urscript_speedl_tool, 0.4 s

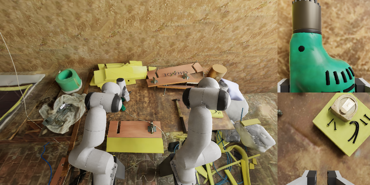R 653 952 599, 0 100 0, 59 0 -81, 14. L -180 1056 760, 0 100 0, 60 0 -80, 70. Camera 1091, -1 79 62, 100 1 0

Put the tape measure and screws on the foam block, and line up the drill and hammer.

speedl(in_tool([0.000, 0.000, 0.000, 0.00, 0.00, 0.00]), a=5) # right
rq_move(205) # right
speedl(in_tool([0.000, 0.001, 0.001, 0.00, 0.00, 0.00]), a=5) # left
rq_move(160) # left
